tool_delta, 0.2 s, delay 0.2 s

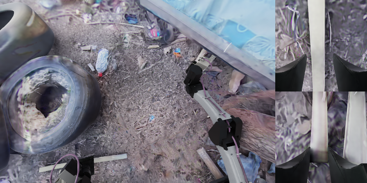R 378 686 329, 52 27 81, 84 -2 -54, 30. L -327 678 -299, -50 86 -9, -15 1 99, 48. Camera 719, -5 98 21, 100 5 0

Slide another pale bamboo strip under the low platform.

R503500500499500500470 L494498512501499501500
